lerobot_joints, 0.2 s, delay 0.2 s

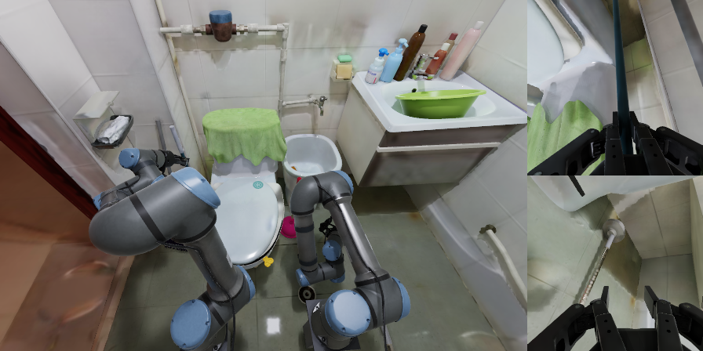R joints -78 -166 -139 84 49 -49, 462 -449 293, 69 -53 -49, 25 -47 85, 48. L joints -52 -105 -108 -34 47 237, 676 358 625, 65 -35 -67, 48 88 1, 17. Camera -118 26 1369, 67 -4 -74, -6 -100 0
{"right_j1.pos": -78.4, "right_j2.pos": -165.9, "right_j3.pos": -138.5, "right_j4.pos": 83.6, "right_j5.pos": 49.2, "right_j6.pos": -48.6, "right_grip.pos": 55, "left_j1.pos": -52.4, "left_j2.pos": -105.0, "left_j3.pos": -107.9, "left_j4.pos": -33.6, "left_j5.pos": 47.2, "left_j6.pos": 236.9, "left_grip.pos": 19}

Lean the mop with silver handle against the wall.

{"right_j1.pos": -87.5, "right_j2.pos": -181.8, "right_j3.pos": -125.3, "right_j4.pos": 85.9, "right_j5.pos": 54.2, "right_j6.pos": -37.3, "right_grip.pos": 55, "left_j1.pos": -52.8, "left_j2.pos": -106.7, "left_j3.pos": -108.8, "left_j4.pos": -30.6, "left_j5.pos": 47.3, "left_j6.pos": 236.5, "left_grip.pos": 0}
